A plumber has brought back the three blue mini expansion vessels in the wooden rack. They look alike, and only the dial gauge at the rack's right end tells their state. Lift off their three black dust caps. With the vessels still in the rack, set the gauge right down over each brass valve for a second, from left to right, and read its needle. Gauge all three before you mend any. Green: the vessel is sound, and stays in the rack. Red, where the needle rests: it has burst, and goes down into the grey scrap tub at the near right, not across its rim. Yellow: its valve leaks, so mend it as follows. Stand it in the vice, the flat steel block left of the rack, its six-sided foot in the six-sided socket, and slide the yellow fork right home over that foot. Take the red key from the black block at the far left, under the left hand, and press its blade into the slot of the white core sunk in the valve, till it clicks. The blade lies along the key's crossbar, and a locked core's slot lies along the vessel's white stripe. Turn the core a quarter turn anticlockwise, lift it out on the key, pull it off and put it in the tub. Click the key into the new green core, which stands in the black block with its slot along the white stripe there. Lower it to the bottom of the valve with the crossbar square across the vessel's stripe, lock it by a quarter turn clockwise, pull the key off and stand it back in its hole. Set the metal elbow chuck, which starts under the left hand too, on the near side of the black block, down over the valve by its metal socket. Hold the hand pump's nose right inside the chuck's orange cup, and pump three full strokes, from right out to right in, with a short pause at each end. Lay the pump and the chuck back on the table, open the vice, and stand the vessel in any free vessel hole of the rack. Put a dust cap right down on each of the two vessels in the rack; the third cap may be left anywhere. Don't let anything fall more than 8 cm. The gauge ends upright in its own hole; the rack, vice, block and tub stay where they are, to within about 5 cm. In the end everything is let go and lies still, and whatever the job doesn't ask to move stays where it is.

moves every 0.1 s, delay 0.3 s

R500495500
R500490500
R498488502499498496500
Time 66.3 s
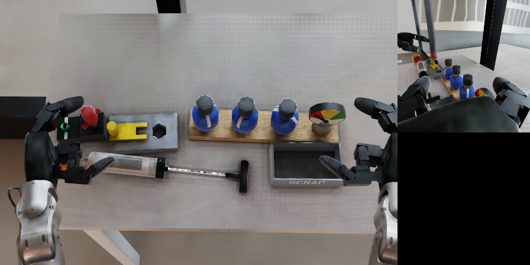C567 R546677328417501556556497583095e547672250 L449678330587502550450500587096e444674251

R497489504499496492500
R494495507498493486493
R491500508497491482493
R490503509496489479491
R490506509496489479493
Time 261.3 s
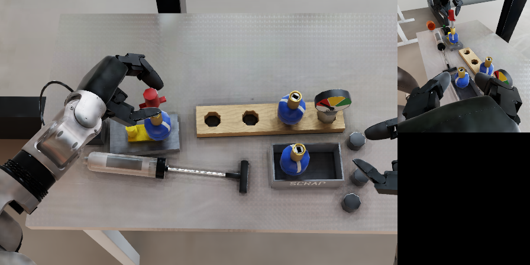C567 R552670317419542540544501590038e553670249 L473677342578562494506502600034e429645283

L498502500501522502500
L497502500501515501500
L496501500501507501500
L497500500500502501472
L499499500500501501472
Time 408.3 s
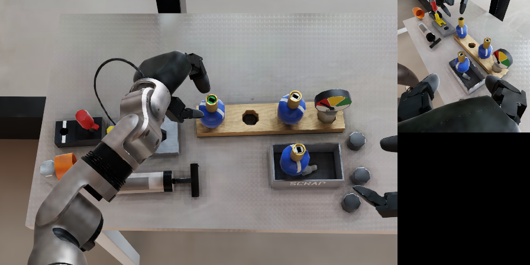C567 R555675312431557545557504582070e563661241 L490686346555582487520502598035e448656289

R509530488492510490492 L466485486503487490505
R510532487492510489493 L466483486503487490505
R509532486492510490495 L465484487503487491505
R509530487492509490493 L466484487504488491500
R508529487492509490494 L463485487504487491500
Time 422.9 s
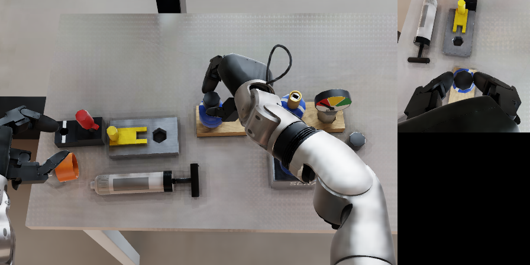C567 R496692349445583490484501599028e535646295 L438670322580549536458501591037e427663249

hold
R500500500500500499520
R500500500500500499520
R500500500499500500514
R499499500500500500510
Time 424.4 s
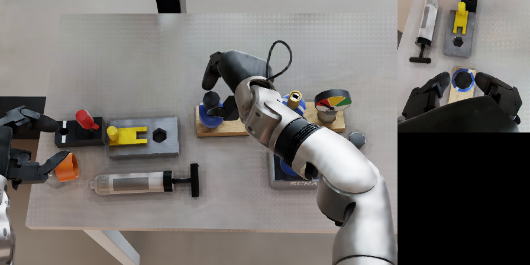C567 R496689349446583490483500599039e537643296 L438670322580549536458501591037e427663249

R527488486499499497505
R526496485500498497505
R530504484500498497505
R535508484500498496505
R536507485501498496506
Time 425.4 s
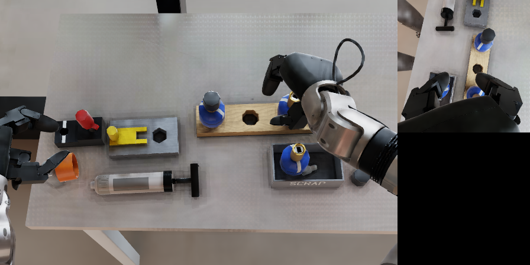C567 R522679339456589491482501598041e560634287 L438670322580549536458501591037e427663249

R538507486502498496506e518500476
R537504488503498496506
R537501490503498495505
R538505488502498495506
R541507486501499495505
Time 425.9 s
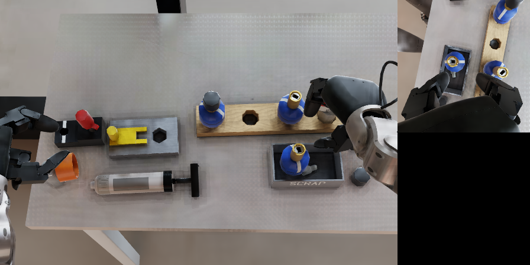C567 R539684332463592491480502598042e569632278 L438670322580549536458501591037e427663249

R542508486501500495505
R540512487502500495505
R538518488502500495505
R535519489502500495505
R526522493501501497505
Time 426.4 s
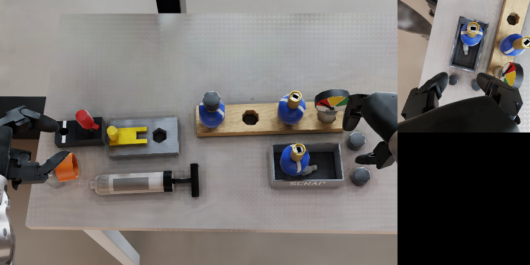C567 R554686326470595492476501597043e573630270 L438670322580549536458501591037e427663249

R516524495500501498505
R510524497500501499505
R511519497500502498505
R511516497500502498505
R509511497
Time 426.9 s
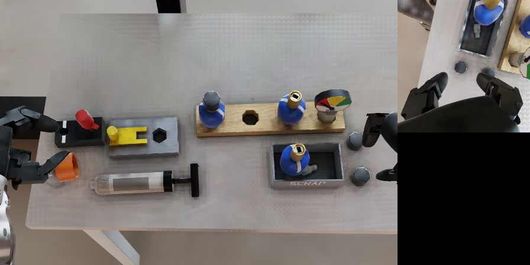C567 R563695323473596493474500597044e573634269 L438670322580549536458501591037e427663249

R508509497
R508509497
R507511496
R508511496
R507511496
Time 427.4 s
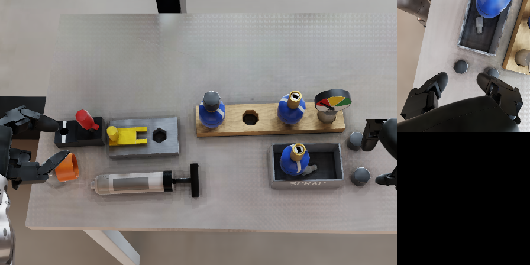C567 R564700323474596493474500597045e572638271 L438670322580549536458501591037e427663249

R507509497
R507506497
R507503496
R507503495
R506503495
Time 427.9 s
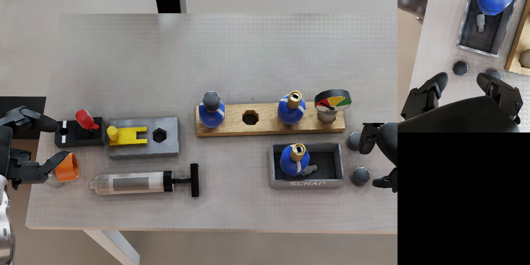C567 R564703323474596493474500597045e571640271 L438670322580549536458501591037e427663249

R505501497
R504500499
R503500500
hold
hold
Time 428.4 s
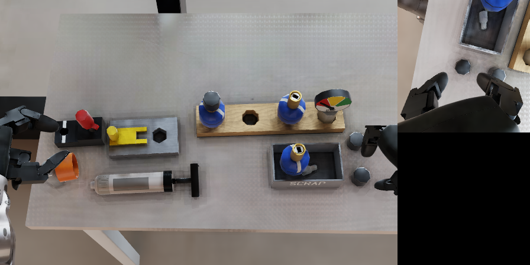C567 R565704322475597493475501597045e571641271 L438670322580549536458501591037e427663249

hold
hold
R494502499
R488504497
R486509497
R489512497
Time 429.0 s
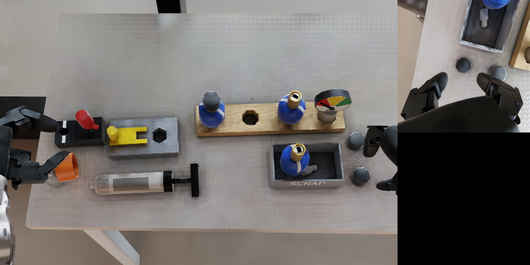C567 R566704322475597493476501597045e571641271 L438670322580549536458501591037e427663249

R494513498
R496511499
R498509499
R499509499
R499509499
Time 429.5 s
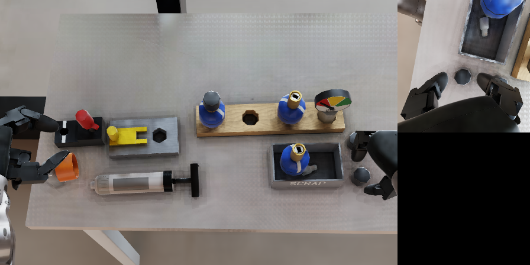C567 R561708321474596493476500597045e570643271 L438670322580549536458501591037e427663249

R499510499
R500509499
R501506499
R500503499
R499502499500499500470
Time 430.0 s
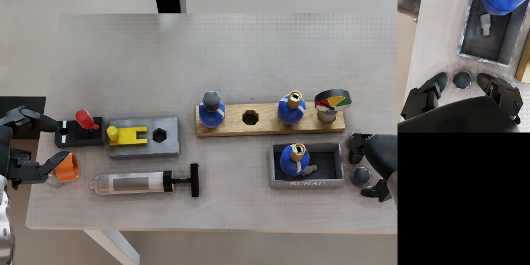C567 R561712321474596493476500597045e568646272 L438670322580549536458501591037e427663249

R498502499500499500470
R498502499500499500478
R499501499500499500490
R499501499500499500492
R499501499499500500492
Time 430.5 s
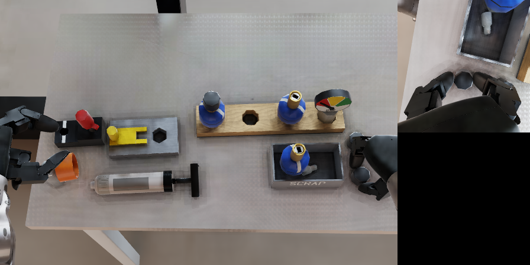C567 R561713321474596494476500597028e568647272 L438670322580549536458501591037e427663249

R499501499499500500492
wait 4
R500492499
R500483499
R498467500
R499454504
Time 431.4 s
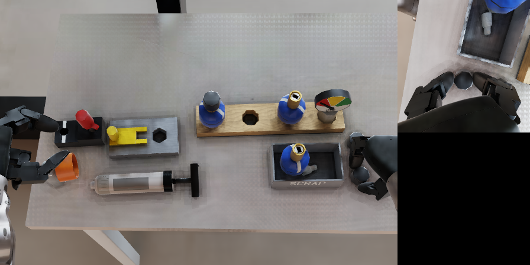C567 R561712321475597493476501597028e568646272 L438670322580549536458501591037e427663249

R497447504
R492446504502499502490
R486447511
R481450518
R472466525
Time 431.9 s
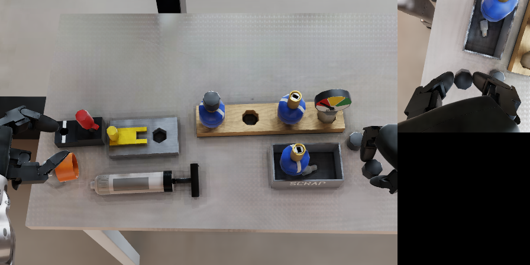C567 R563697320476597492476503597028e573635269 L438670322580549536458501591037e427663249

R472479529
R473488530
R473491531
R474492533503502500490
R475493534503502500490
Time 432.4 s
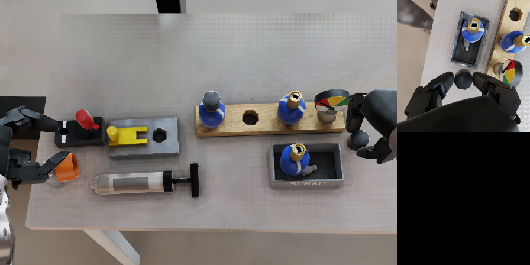C567 R552684328475596491475503597028e572629272 L438670322580549536458501591037e427663249

R475491535504502500490e480514524
R478491532504502500490e479512522
R480490530505501500490
R490490522504501499490
R491491519504501500490
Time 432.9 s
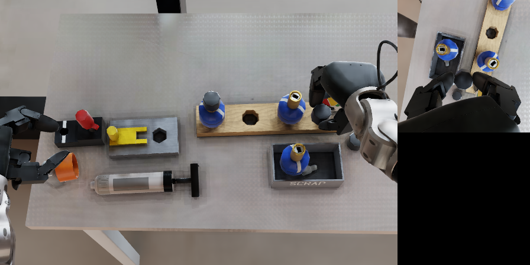C567 R539684340474596489475504597028e565634283 L438670322580549536458501591037e427663249

R491491517504501500490
R491492516504501500490
R493495514503500500490
R495497512503500500490
R496497510503499500490
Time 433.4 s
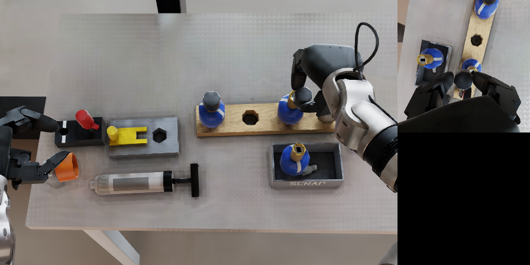C567 R533684347474596490476503597028e558637288 L438670322580549536458501591037e427663249

R497497508504499500490
R498498507504499500490
R498499506504499501490
R499501505503500501490
R499498505503500500490
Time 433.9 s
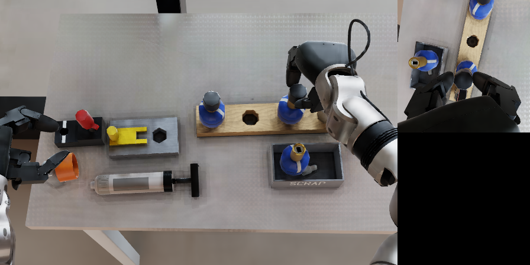C567 R532686349475596490477504597028e555639290 L438670322580549536458501591037e427663249

R498496505503500500490
R498496504
R498496504
R498496503
R498496503
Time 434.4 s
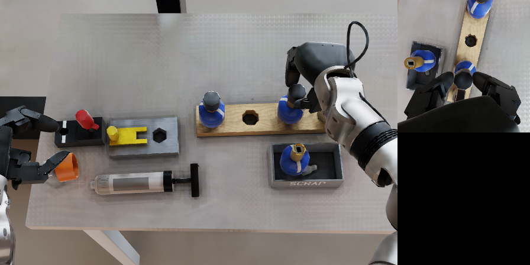C567 R532687349474596492477502597028e555640290 L438670322580549536458501591037e427663249

R498496503
R499496503
R499496502
R500497502
R501497502
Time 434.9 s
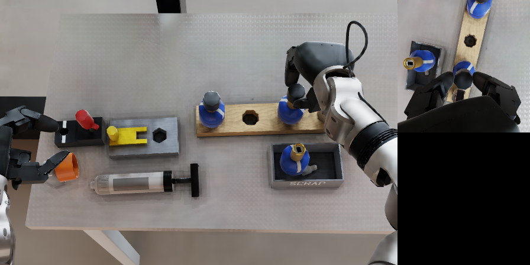C567 R531687350475596492477502597028e554640290 L438670322580549536458501591037e427663249

R501498501
R500498501
hold
hold
hold
hold
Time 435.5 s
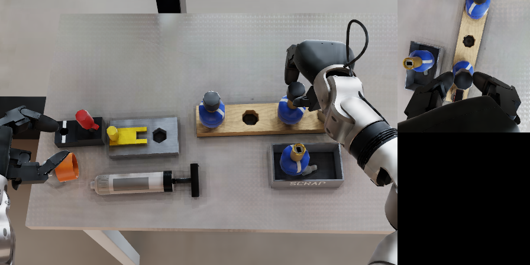C567 R531686350474596493477501597028e554640290 L438670322580549536458501591037e427663249

R501501499
R502502499
R501502499
R500502499
R501502498
R500503498
R500503498
R499502499
hold
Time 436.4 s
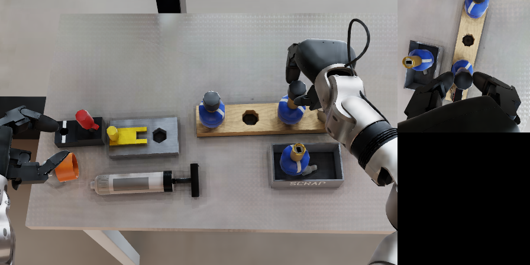C567 R532686350475597494477500597028e554639290 L438670322580549536458501591037e427663249

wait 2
R499500499
R500502499
R500504499
R500506500
R500506501
R501505500
R501502500
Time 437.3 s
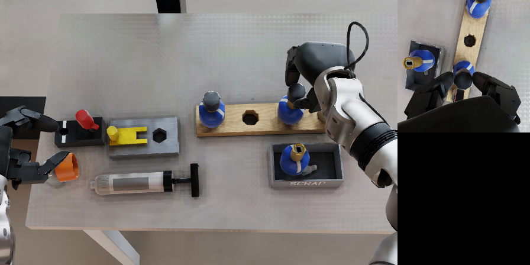C567 R531687350474596493477501597028e555640290 L438670322580549536458501591037e427663249

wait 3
R500503500
R500506500
R501506500
R501507500
R501508500
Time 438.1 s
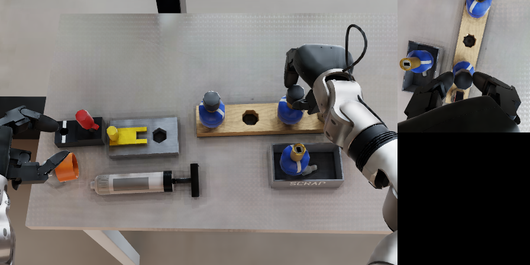C567 R531689350474596493477500597028e554641290 L438670322580549536458501591037e427663249

R500507500
R501503500
hold
hold
hold
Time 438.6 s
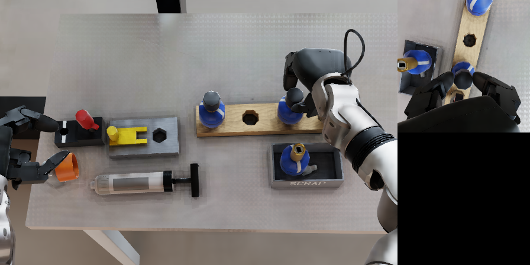C567 R531692350474596493477500597028e553643290 L438670322580549536458501591037e427663249

R500501499500500500521
R500501499500500500521
R501501500500500500515
R500500500500500500510
R500500500500500500507
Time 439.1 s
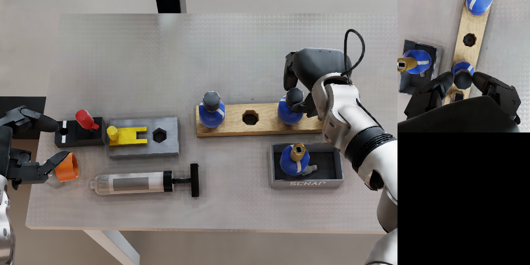C567 R532692350474596493477500597030e553643290 L438670322580549536458501591037e427663249

R500500500500500500506
R501500500500501500505
R501500500500500500505
R500492500500500500505
R500484500500500500505
R502476495500503504505
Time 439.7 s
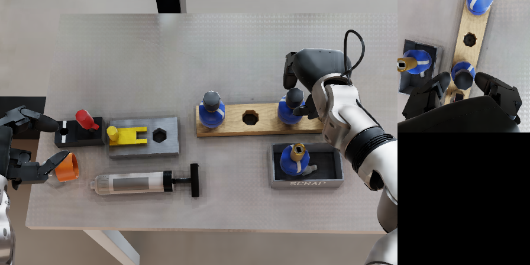C567 R532692350474596493477500597038e553642290 L438670322580549536458501591037e427663249

R503473490501505509500
R507476483502509515500
R507482479502511518500
R508483478502513521500
R507481479503513521500
